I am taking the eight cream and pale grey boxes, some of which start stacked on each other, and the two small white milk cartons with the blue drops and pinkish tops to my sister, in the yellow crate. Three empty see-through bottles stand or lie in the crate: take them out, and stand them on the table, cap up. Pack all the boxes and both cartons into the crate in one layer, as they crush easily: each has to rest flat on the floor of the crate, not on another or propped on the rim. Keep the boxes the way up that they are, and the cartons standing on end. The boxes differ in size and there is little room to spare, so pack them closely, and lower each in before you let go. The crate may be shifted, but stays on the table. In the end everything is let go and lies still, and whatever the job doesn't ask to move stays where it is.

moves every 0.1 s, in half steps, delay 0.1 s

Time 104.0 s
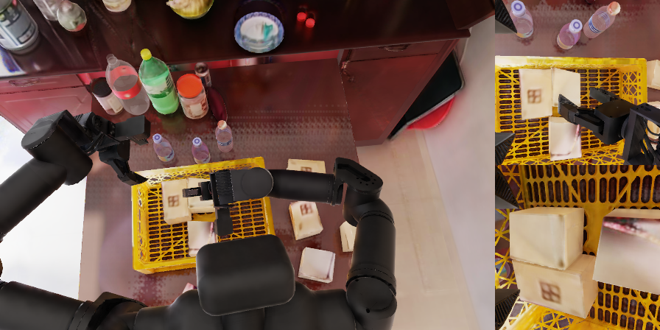C568 R455793346460588527409465478089e564724316 L425747349534594503509500400103e368676271

R541470488492512500500
R510490497
R504500498
R504502498
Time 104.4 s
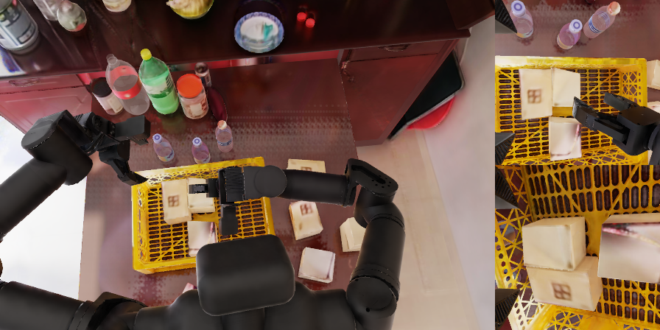C568 R461786345461588527408464485089e571724314 L425747349534594503509500400103e368676271

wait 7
R528496491496512500500
R559494485490522499500
R563494483490522499500
R563498485490522499500
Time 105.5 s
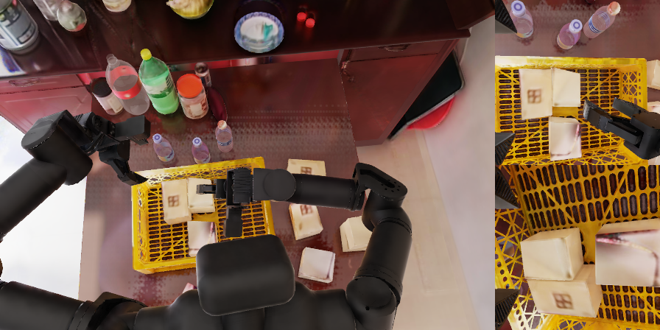C568 R469786343464590526407464496089e577725311 L425747349534594503509500400103e368676271

R565500479488522501500
R571502482490522501500
R545502488494512500500
R545504488492514500500
